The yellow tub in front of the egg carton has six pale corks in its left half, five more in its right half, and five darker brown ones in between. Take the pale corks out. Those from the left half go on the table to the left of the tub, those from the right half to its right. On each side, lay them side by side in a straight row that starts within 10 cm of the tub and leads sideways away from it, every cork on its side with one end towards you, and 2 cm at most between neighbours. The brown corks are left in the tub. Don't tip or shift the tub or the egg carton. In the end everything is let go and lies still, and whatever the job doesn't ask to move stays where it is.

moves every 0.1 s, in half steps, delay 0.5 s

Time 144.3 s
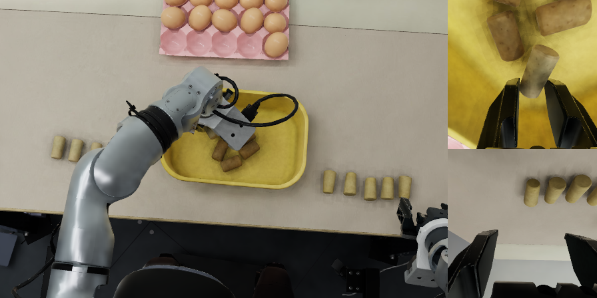C575 R580703282510576564401502514060e565637223 L491716322498600503432501426021e463657286

L504494499
L504494501
L504492501
L503494504
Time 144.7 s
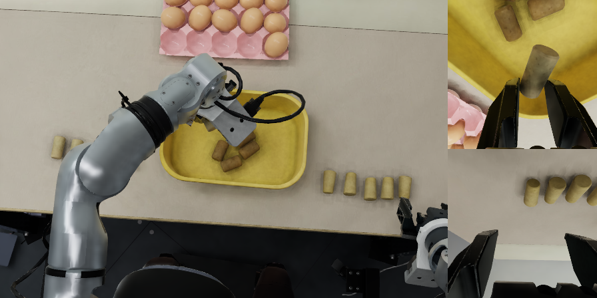C575 R580703282510576564401502514060e565637223 L491705322495600505427500432021e461650285

L502496502
hold
hold
hold
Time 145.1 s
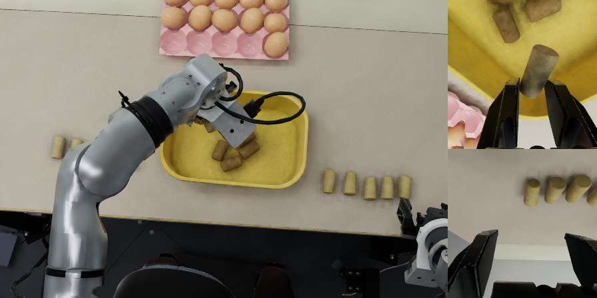C575 R580703282510576564401502514060e565637223 L491705321495600504426500432020e461650285

L473498497502510502490
L449496495504518503490
L424498492505524507490
L423504486503526508490
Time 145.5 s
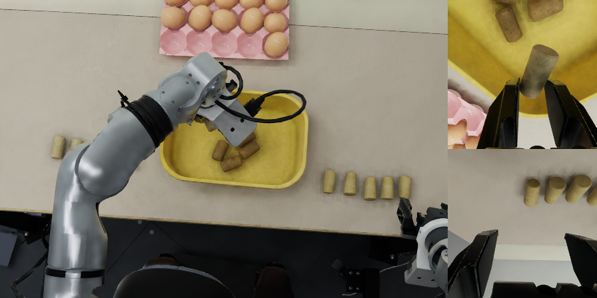C575 R580703282510576564401502514060e565637223 L491704322496600505426500432020e460649285

L425504486503522508490
L425504486503522506490
L425504484503522508490
L425506486503522508490
L427506485503522508490
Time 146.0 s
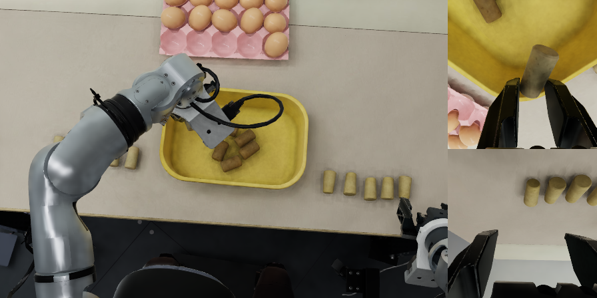C575 R580703282510576564401502514060e565637223 L480703321495600508421501439020e450646284

L423508486503522506490
L426506488503522506490
L426508488501524508490
L424508488501524508490e458514473
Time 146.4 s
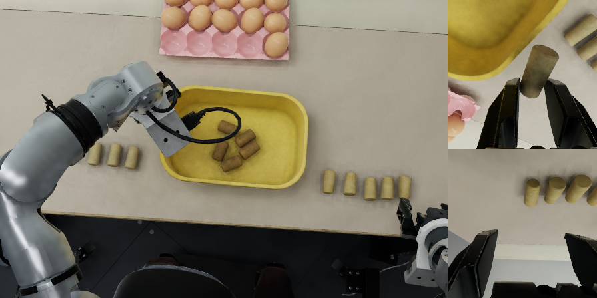C575 R580703282510576564401502514060e565637223 L467702320493599511416500446020e440644282

L424510488501522506490e460516473
L424510490503520506490
L426510492503522506490
L426514490503520506490
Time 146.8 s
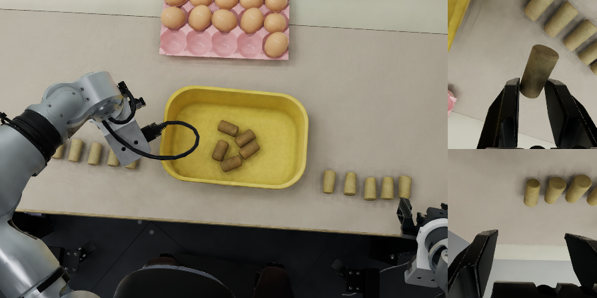C575 R580703282510576564401502514060e565637223 L452702318492599515410499457020e430643276

L424522488501520506490
L422528486501520506490
L426530488501520508490
L434544489501520508490
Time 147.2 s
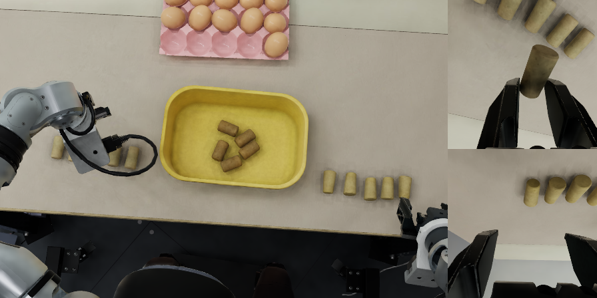C575 R580703282510576564401502514060e565637223 L440703317491598518406498466020e424645272

L442560492501522508490
L457556492501518506490
L473552497501510506490
L490554497
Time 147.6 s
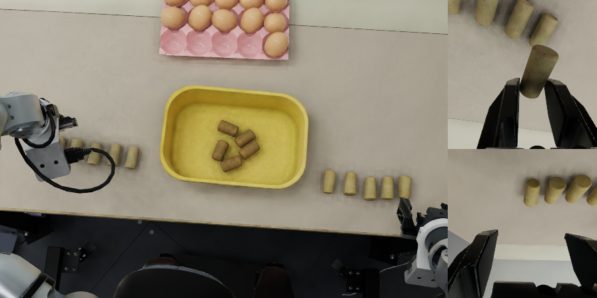C575 R580703282510576564401502514060e565637223 L427705315491597521403497477020e421646268

L493552495
L497540496
L499524494
L503516492
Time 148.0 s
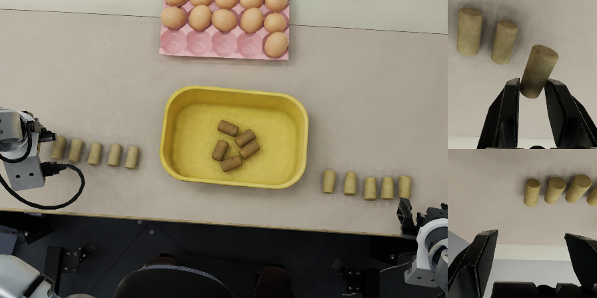C575 R580703282510576564401502514060e565637223 L418714314491597524401494488020e419650268

L503512490496500501506
L503510490
L501508490496500501514
L501508490
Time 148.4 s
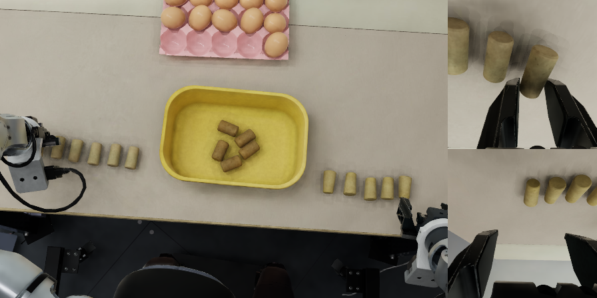C575 R580703282510576564401502514060e565637223 L418720315491596525401494488020e420652269

L501506490
L501504492498500498492
L501490490498500498491
L501476490496500499494
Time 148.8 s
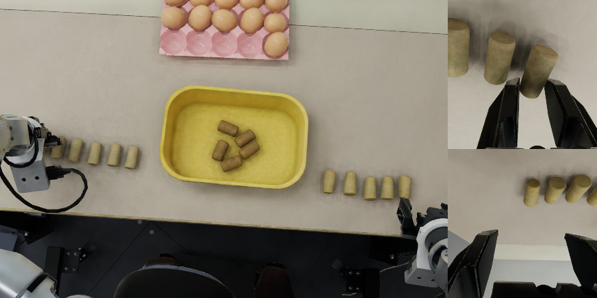C575 R580703282510576564401502514060e565637223 L418720315490596525401493489022e420652269

L500448488
L502428484e489482479
L500430484496500499535e489486479
L506442485496502499535
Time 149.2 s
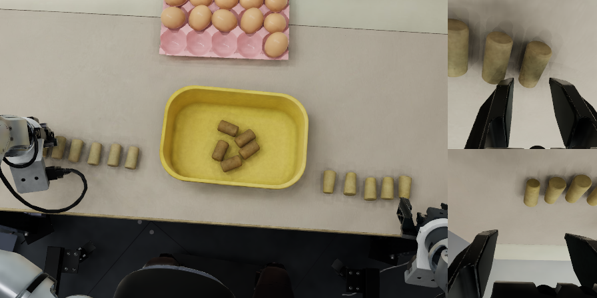C575 R580703282510576564401502514060e565637223 L418720315490596525401493489028e420651269

L507466493496502499523
L505490493496502499505
L501506492
L505506495
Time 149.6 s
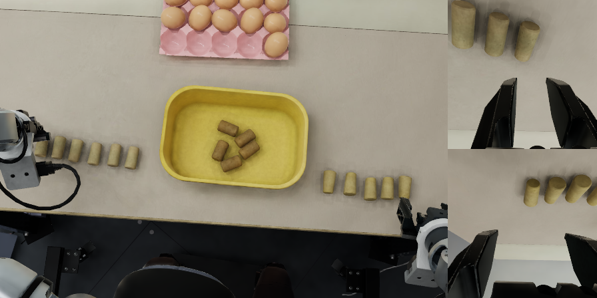C575 R580703282510576564401502514060e565637223 L417709314490596526401493488031e418648266

L505506495
L505508495
L503506496
L502506498
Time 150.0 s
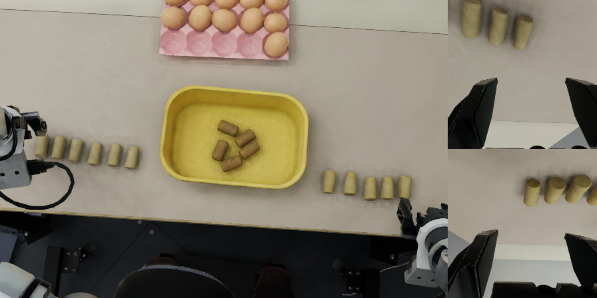C575 R580703282510576564401502514060e565637223 L417702313490596525401493488059e418647264

hold
hold
hold
hold
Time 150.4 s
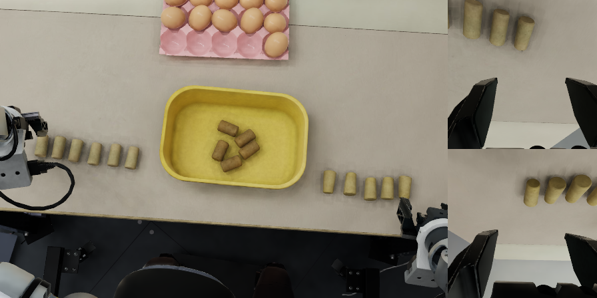C575 R580703282510576564401502514060e565637223 L418703313490597524401493489059e418647264

hold
hold
hold
hold
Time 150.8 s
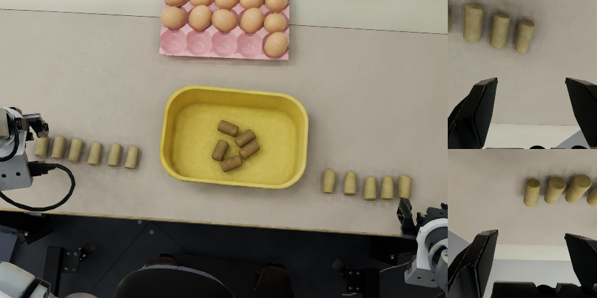C575 R580703282510576564401502514060e565637223 L418703312490597524401493489059e418647265

hold
hold
hold
hold
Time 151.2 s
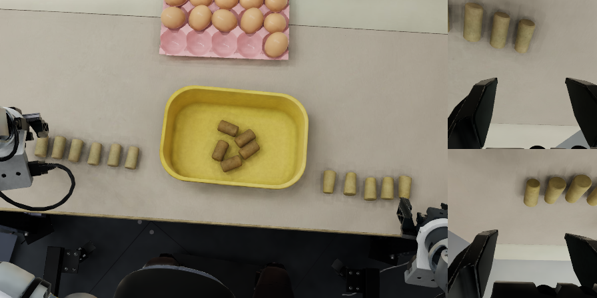C575 R580703282510576564401502514060e565637223 L418703312490597524401493489059e418647265

hold
hold
hold
hold
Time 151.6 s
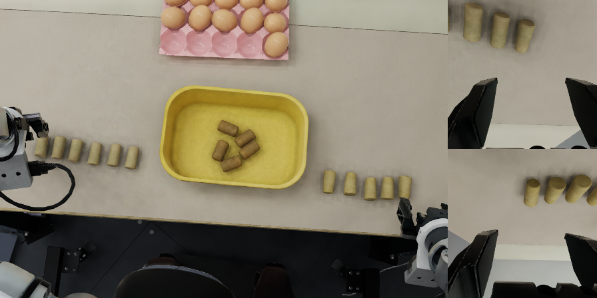C575 R580703282510576564401502514060e565637223 L418703312490597524401493489059e418647265

done
